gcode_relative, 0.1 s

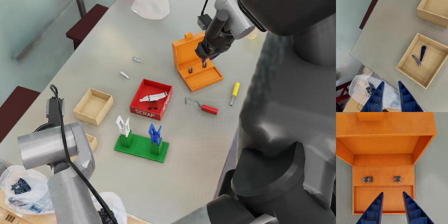R 267 -400 80, 27 -22 -94, -65 -76 -1, 29. L 545 134 150, 52 -29 -80, -79 -51 -33, 20. Camera 85 414 937, 22 -53 -82, -92 -38 0

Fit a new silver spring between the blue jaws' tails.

T1 G91 G1 X-1.7 Y-2.1 Z-0.8 A-0.1 B0.5 C-0.2 S28.2
T2 G91 G1 X0.0 Y0.0 Z0.0 A0.0 B0.0 C0.0 S21.4
